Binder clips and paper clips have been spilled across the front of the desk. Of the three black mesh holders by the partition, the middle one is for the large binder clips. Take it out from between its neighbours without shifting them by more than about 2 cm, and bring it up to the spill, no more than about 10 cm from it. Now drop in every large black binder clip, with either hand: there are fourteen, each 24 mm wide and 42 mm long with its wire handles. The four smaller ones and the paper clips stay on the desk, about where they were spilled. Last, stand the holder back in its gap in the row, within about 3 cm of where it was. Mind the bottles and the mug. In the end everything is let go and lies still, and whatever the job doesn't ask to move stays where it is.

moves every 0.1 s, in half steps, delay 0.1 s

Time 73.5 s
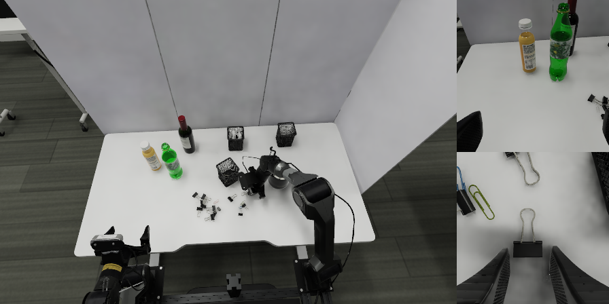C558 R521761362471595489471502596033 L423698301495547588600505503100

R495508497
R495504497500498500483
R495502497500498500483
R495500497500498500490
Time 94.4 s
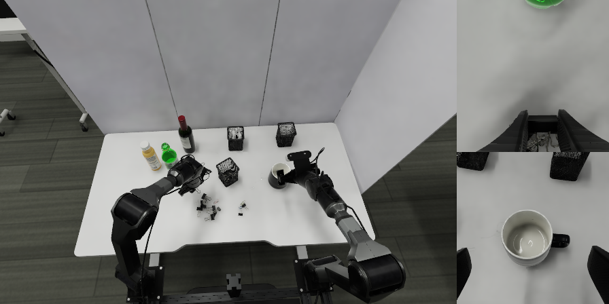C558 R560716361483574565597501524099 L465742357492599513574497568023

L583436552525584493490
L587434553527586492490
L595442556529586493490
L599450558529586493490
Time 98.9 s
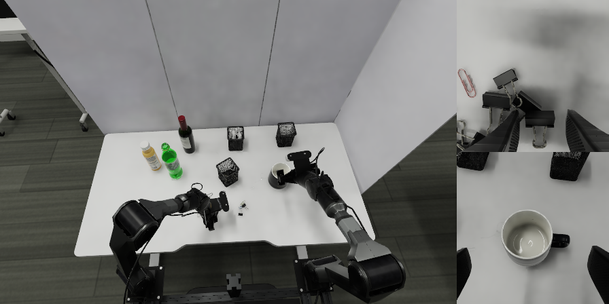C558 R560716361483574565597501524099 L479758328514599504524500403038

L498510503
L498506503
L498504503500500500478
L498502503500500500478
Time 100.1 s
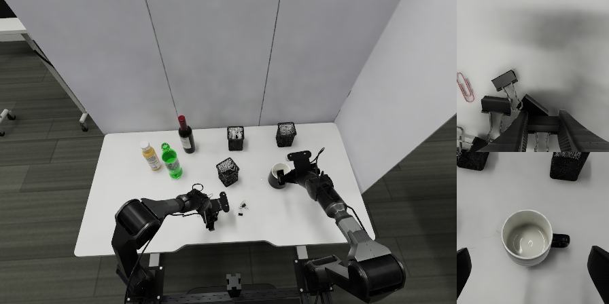C558 R560716361483574565597501524099 L479758329515599504523500403024

L499416502
L499418504
L499444504
L498466506
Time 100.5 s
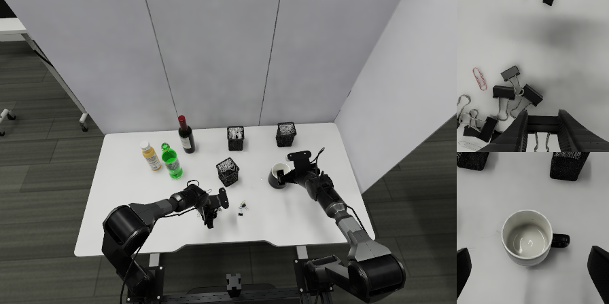C558 R560716361483574565597501524099 L479747328515599503523499403024

L498480506
L500484507
L500484507
L502484508
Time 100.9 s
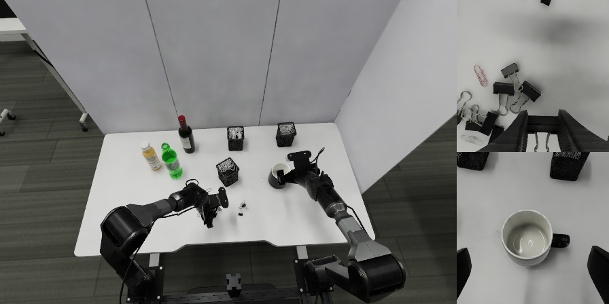C558 R560716361483574565597501524099 L479747328515599502523499403024

L501486506
L501492503
hold
hold
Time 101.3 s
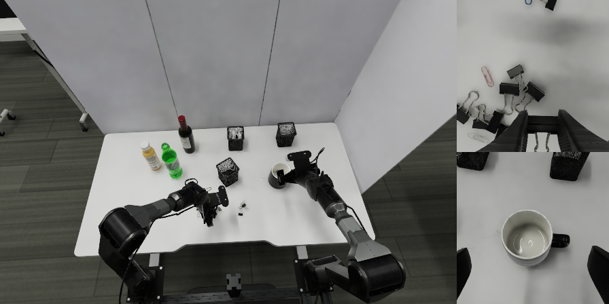C558 R560716361483574565597501524099 L479745329515599504523501403024

hold
hold
L514484526505490496484
L526470554507480493490
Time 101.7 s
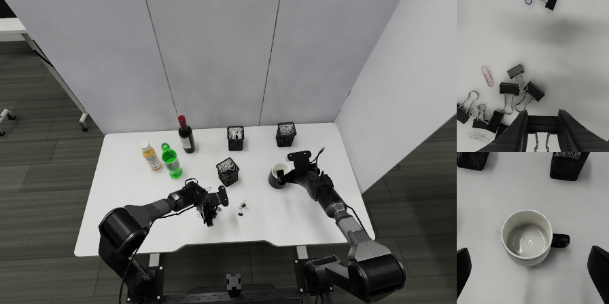C558 R560716361483574565597501524099 L479745329515599504524501403024

L538450587512466489490
L540444600512460486490
L539440609512454486490
L535440611510454485490
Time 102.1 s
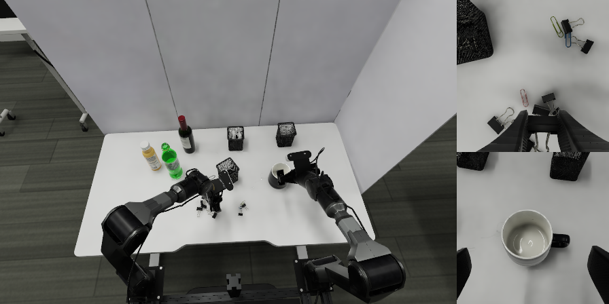C558 R560716361483574565597501524099 L487734345521596516543506410024

L534450616510454485490
L537460620510454485490
L537486615509460487490
L535508609508466488490
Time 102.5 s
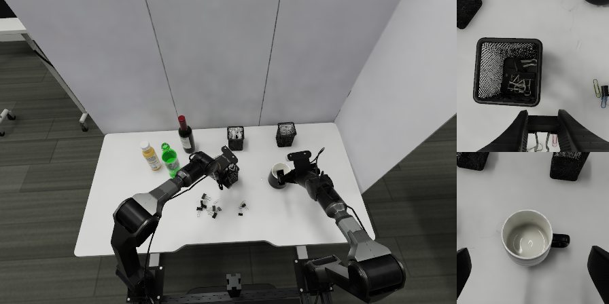C558 R560716361483574565597501524099 L494725364524592529565507425024

L523534579505478493490
L515550552502488497490
L510540528501496498514
L508524517503498499510
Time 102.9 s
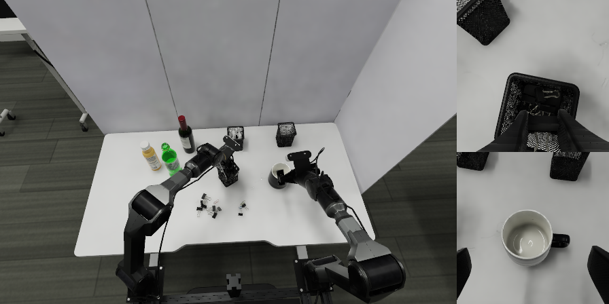C558 R560716361483574565597501524099 L496731374523592532573506431026

L506506512504500498507
L506500509
L494488491500496500500
L480476472499490502500
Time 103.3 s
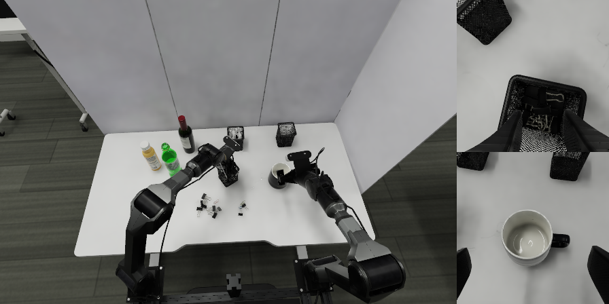C558 R560716361483574565597501524099 L496731375522592533573506432033

L453484434493476507500
L433502403487466513500
L423534389480456515506
L423554389478450519506
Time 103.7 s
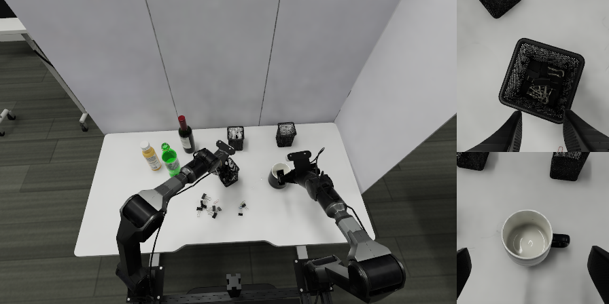C558 R560716361483574565597501524099 L489729364514594532582507442034

L423566394479446520500
L422570395481444521500
L426560406486450520500
L433548420489456519500
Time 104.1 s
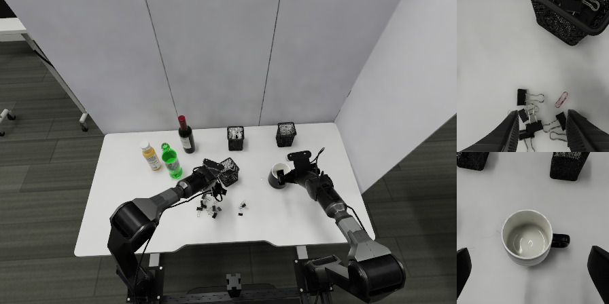C558 R560716361483574565597501524099 L476739345494598521595512472039

L459542450494474513500
L479540474497488508500
L491530489
L497522493
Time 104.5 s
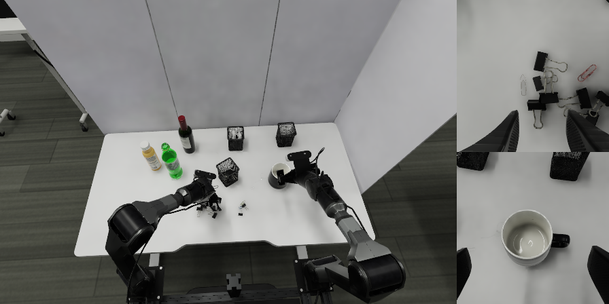C558 R560716361483574565597501524099 L470743339486597518597517483039

L501518496
L502516494
L500516493
L500516493
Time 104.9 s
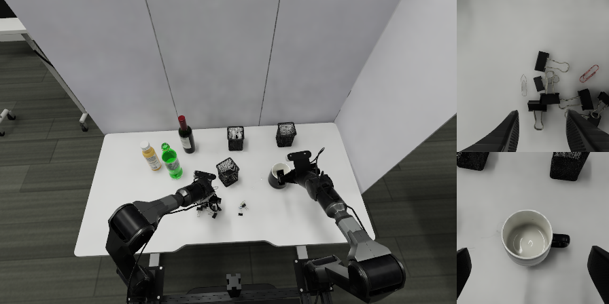C558 R560716361483574565597501524099 L470743339486597518597517483039

L501512496
L499508497
hold
hold
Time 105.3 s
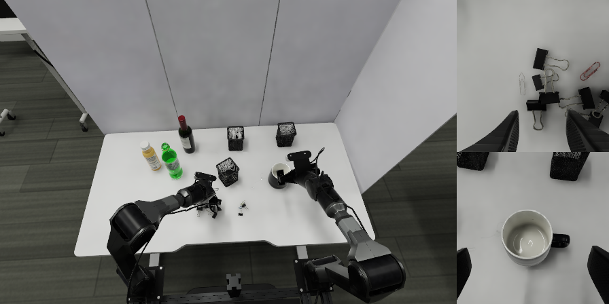C558 R560716361483574565597501524099 L470745339486597518597517482039

hold
hold
L501520503492498502500
L501540506482496505500
L503548507485496504500
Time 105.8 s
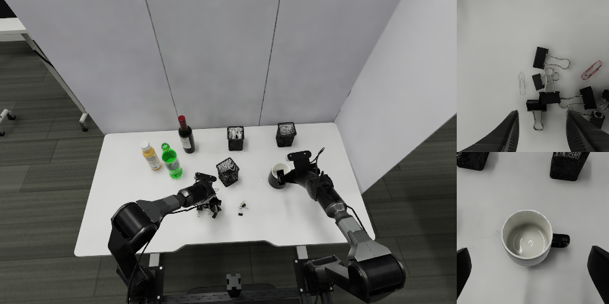C558 R560716361483574565597501524099 L470748339484598515597519482039

L504544505490496500500
L502534504
L504528505
L504524505
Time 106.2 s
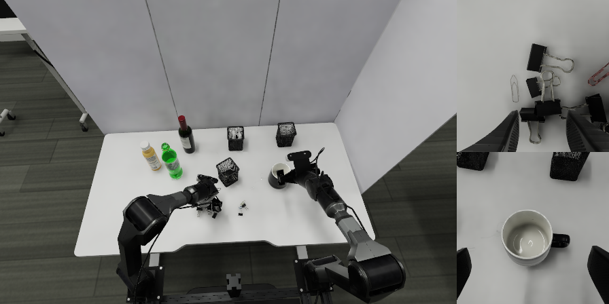C558 R560716361483574565597501524099 L471755339483598510596519481039

L501524503
L497520501
L496516502
L496510502
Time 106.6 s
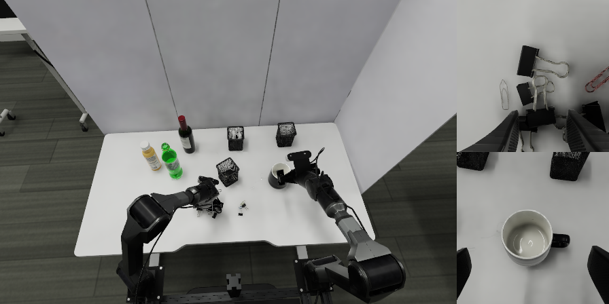C558 R560716361483574565597501524099 L471758339483598510597518482039

L496506502
L496504502500498500477
L494502501500498500477
L493502503500498500488
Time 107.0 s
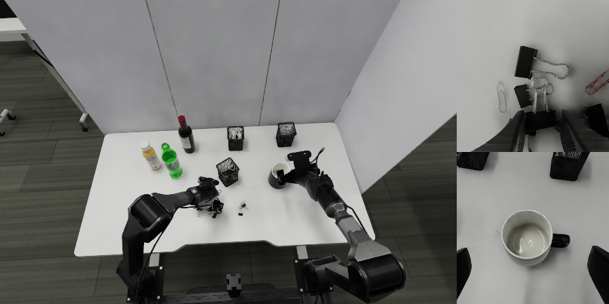C558 R560716361483574565597501524099 L471759339484598510597518482025

L493500503500498500492
L494500501500498500492
L494500501499498502492
L496488499
L496474499
L499448502
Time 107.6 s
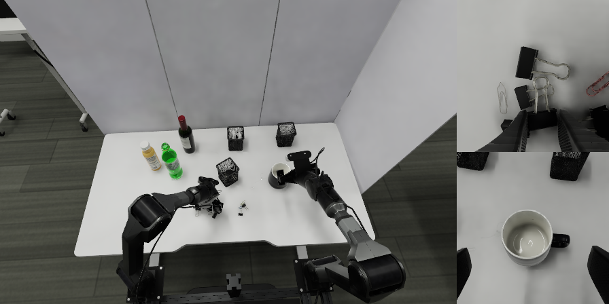C558 R560716361483574565597501524099 L471759339483598510597518482025

L500422500
L503414502
L506418502
L507446500
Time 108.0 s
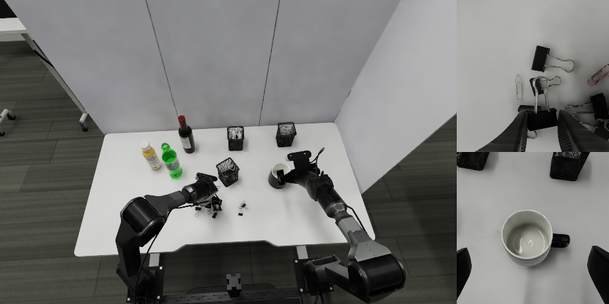C558 R560716361483574565597501524099 L470748339482598510597519483025

L507468500
L507482500
L507484500
L509484501
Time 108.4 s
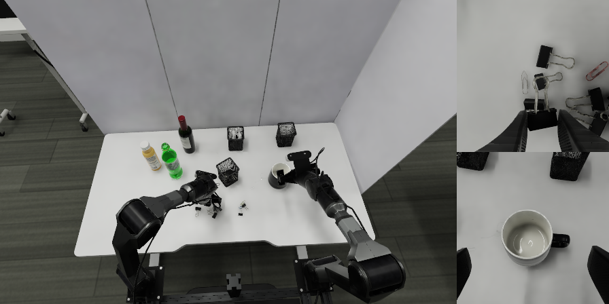C558 R560716361483574565597501524099 L470746339482598510597520483025

L509484501
L506488502
L504492501
L503496499
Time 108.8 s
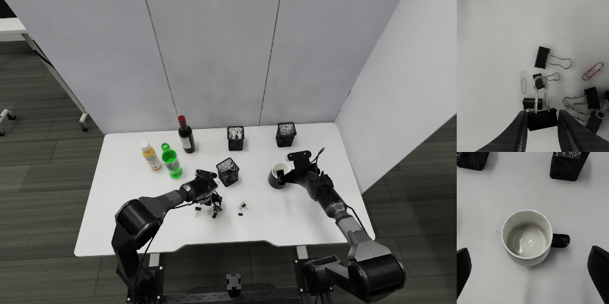C558 R560716361483574565597501524099 L470745340483598510597519483025

hold
hold
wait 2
L520480524505500489490
L542460546510500478490
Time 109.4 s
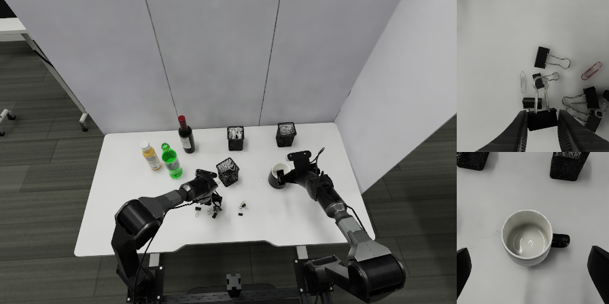C558 R560716361483574565597501524099 L471744340484598510597518483025

L562434572519500465490
L571416588526500459490
L580418603528500456490
L587426613528502456490
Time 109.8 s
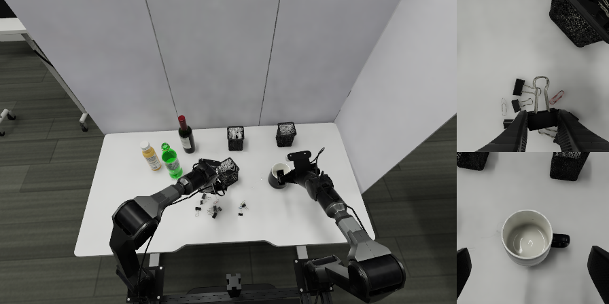C558 R560716361483574565597501524099 L480734350500598519599503484025

L586466612526502462490
L581506604522502469490
L557540576514500480490
L536556549507500490490
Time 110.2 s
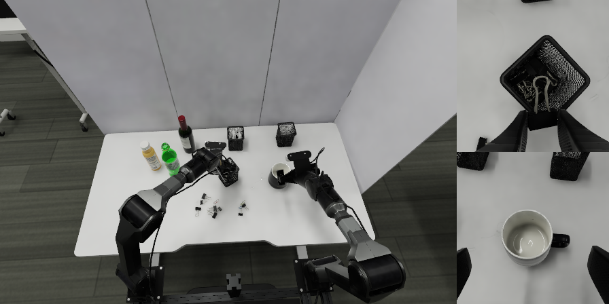C558 R560716361483574565597501524099 L494729369521592532597484483025

L518542527503500495514
L509526516502500497509
L505508511502500497505
L503502509
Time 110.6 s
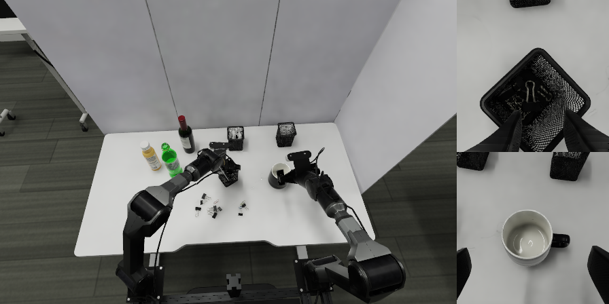C558 R560716361483574565597501524099 L496734370522592533597483482034

L490484493
L478466480499498502500
L446476444494498508500
L421496414488496514500
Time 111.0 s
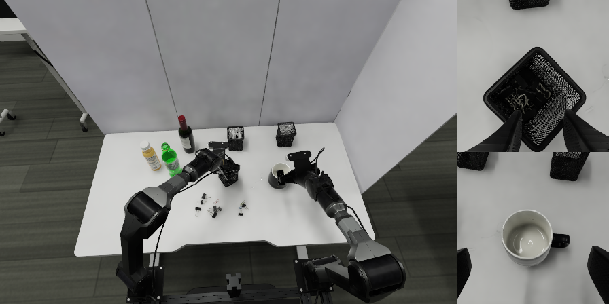C558 R560716361483574565597501524099 L495730368523592533597482482034

L403532397483494518500
L400556398481494521500
L403568402481494521500
L406572404483494522500
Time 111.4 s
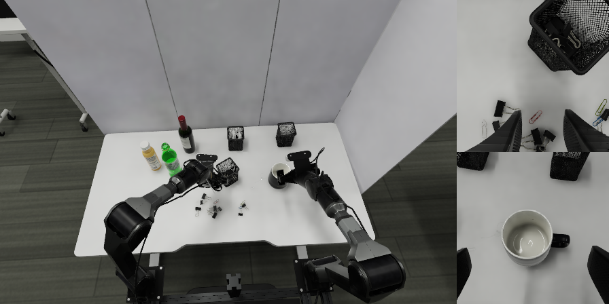C558 R560716361483574565597501524099 L479735349512597522599491485034

L418562417488494518500
L429552430490494515500
L458544462496496509500
L479542485
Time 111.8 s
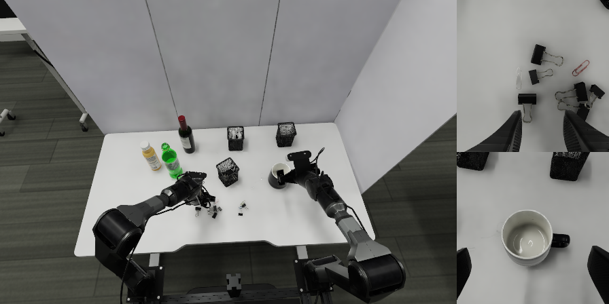C558 R560716361483574565597501524099 L467743336502599513599500488034

L493528500
L495520504
L496516502
L494516501
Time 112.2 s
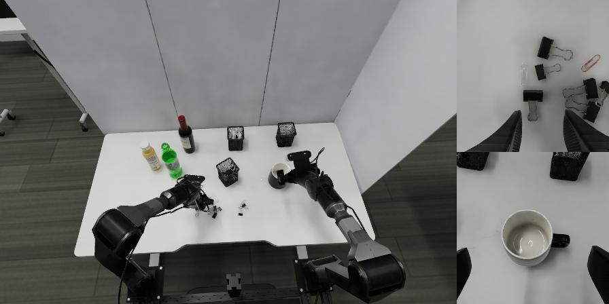C558 R560716361483574565597501524099 L467745336502599515599499488034

L494516501
L494514501
L496512499
L497506498
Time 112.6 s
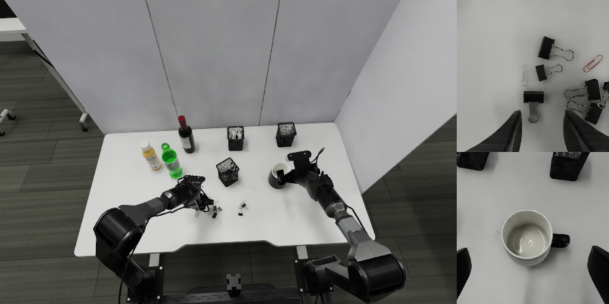C558 R560716361483574565597501524099 L466746336502599515599500488034

L498504499
hold
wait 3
L495520507
L489540512500504500500
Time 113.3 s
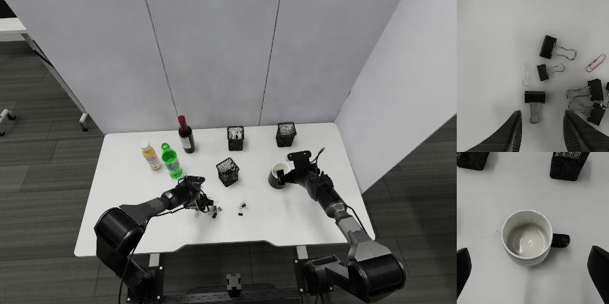C558 R560716361483574565597501524099 L466747336501599515599500489034

L490548510
L495546507
L501538503
L501532503
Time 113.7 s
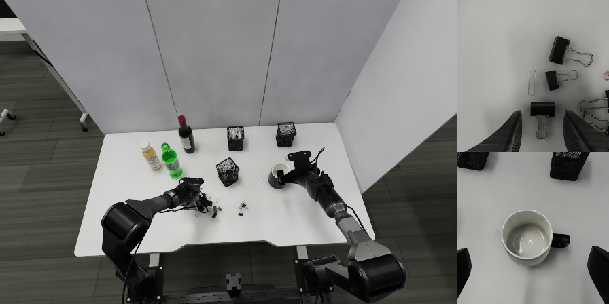C558 R560716361483574565597501524099 L465755337501599515599500489034

L502526501
L502522501
L502518501
L500516500
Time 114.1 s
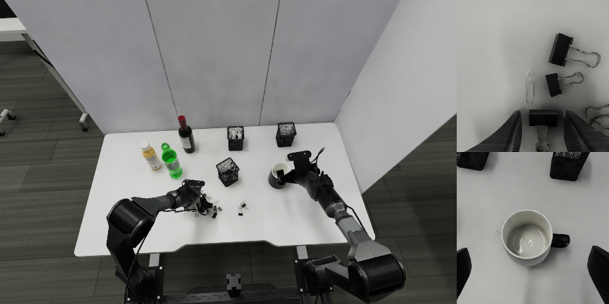C558 R560716361483574565597501524099 L465759337502599515599500487034

L500510500
L500508500
L500504500500498500482
L500502500500500500482
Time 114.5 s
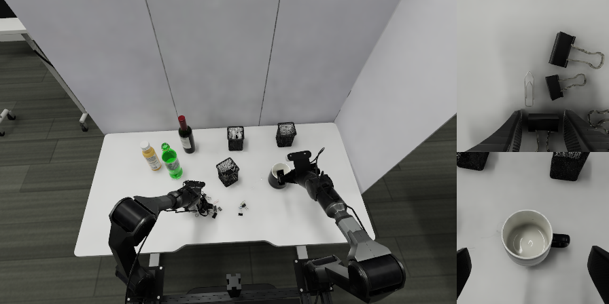C558 R560716361483574565597501524099 L465761338502599515599500487025

L500500500500500500491
L500500500500500500493
L500500500500500500493
L500500500500500500493
L500488500
L500474500
L498448499
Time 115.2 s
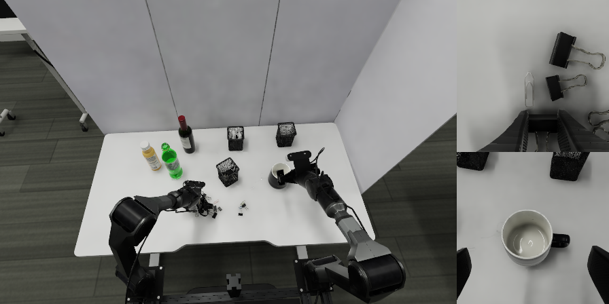C558 R560716361483574565597501524099 L465760338502599515599500487023

L500424500
L502416501
L503420502
L504446501
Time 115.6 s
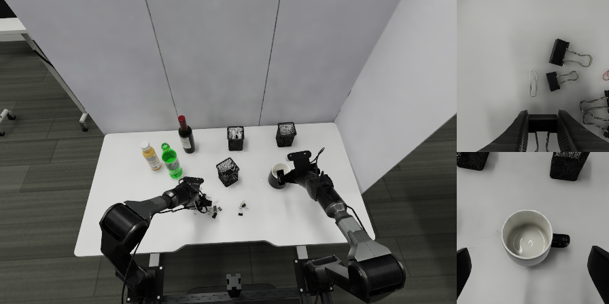C558 R560716361483574565597501524099 L464750338501599516599501488023

L504468501
L506482499
L506486502
L508486503
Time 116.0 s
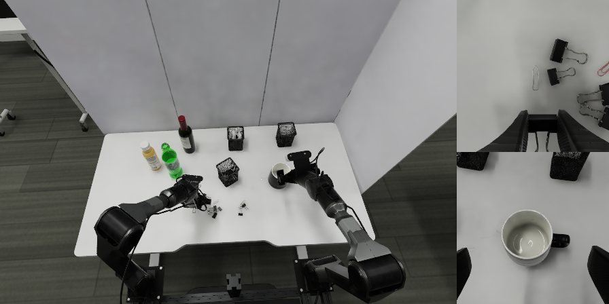C558 R560716361483574565597501524099 L464748337500599515599502488023

L508486503
L506488502
L504492501
L503496499
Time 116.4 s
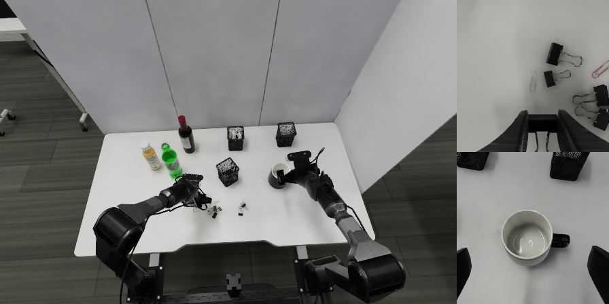C558 R560716361483574565597501524099 L464746338502599516599500488023

hold
hold
hold
L521482529504486491484
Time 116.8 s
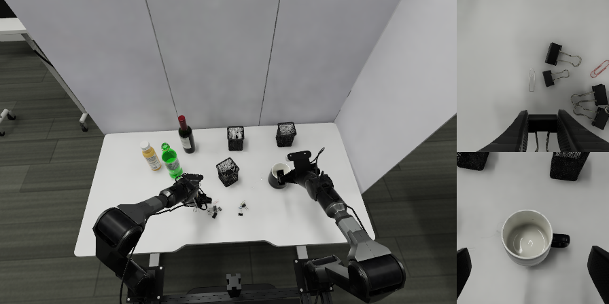C558 R560716361483574565597501524099 L465746338502599516599500488023

L544464557507470483490
L567440590509452472490
L577430604508440467490
L583430613506436463490
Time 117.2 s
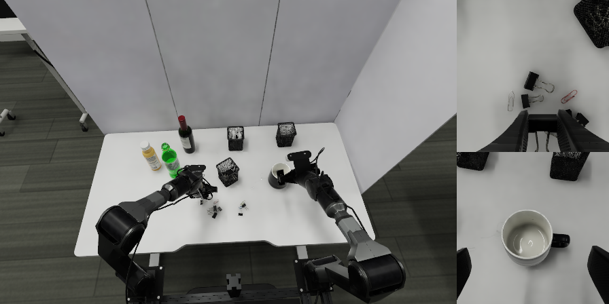C558 R560716361483574565597501524099 L476736350511597523599487506023

L583434615504436459490
L581466612502444465504
L578494609502450470500
L555528582499466480500
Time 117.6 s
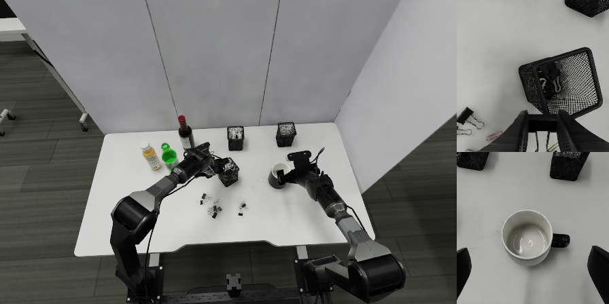C558 R560716361483574565597501524099 L491727370523592532588466534023

L535550555498478489500
L517544529498488496514
L508528517499492497510
L502508511502494497506
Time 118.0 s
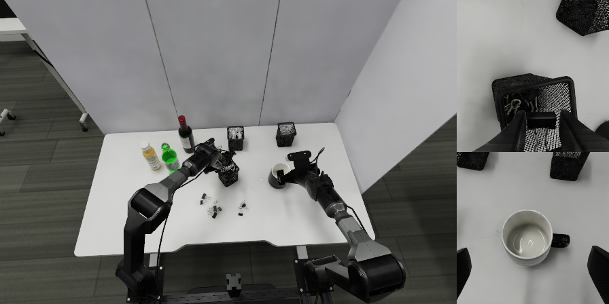C558 R560716361483574565597501524099 L495732375523592532583464542030

L502500511
L483484496498492499500
L466466482493484500500
L427480450478464504500
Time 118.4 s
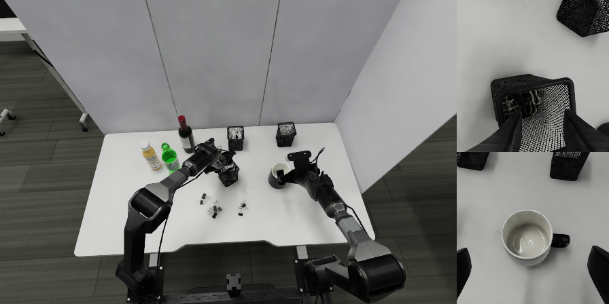C558 R560716361483574565597501524099 L495731375523592532582464544034

L395506423464446509500
L380554410452430513500
L380586410447422517500
L396590421451426518500
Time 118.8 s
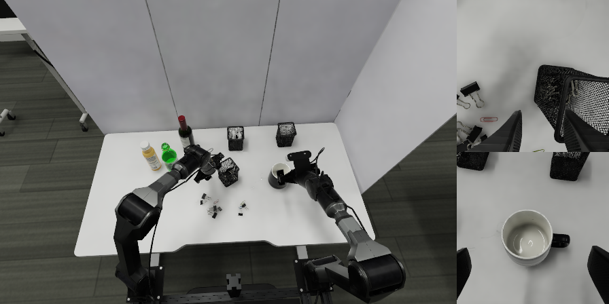C558 R560716361483574565597501524099 L480733362511598516564481575034

L412582430459434518500
L446566455475458512500
L468560476484476509500
L484544489492490504500
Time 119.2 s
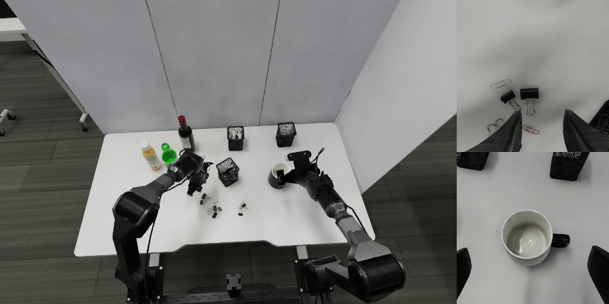C558 R560716361483574565597501524099 L471742355502600503543496590034

L489530495496494502500
L491520499
L492516497
L492516497
